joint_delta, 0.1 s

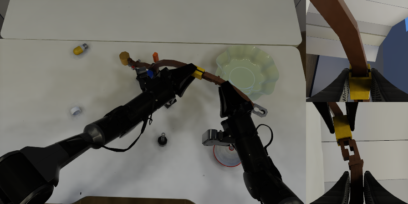R joints 18 84 -32 -2 -50 -89, 386 -166 292, 93 36 5, -4 -3 100, 13. L joints -39 116 -73 16 -44 -111, 437 -84 274, 66 -75 8, 7 17 98, 22. Camera 106 -16 863, 38 3 -93, 9 -100 0

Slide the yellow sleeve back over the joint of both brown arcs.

R501496496504510499487 L500500500500500500478
